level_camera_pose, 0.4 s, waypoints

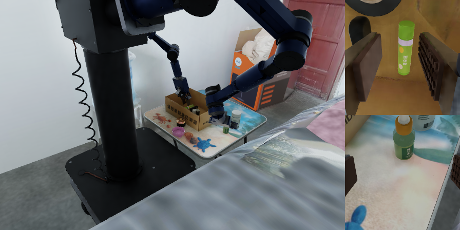R 262 688 1008, 29 67 68, 92 1 -40, 73. L 87 732 1327, 27 96 7, -66 13 74, 30. Camera 786, 0 53 85, 100 0 0
R566672502529567568592501460073 L522683582527596507434513574030

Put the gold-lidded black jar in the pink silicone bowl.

R565672503529567569592501461075 L518668570525596510437508577048
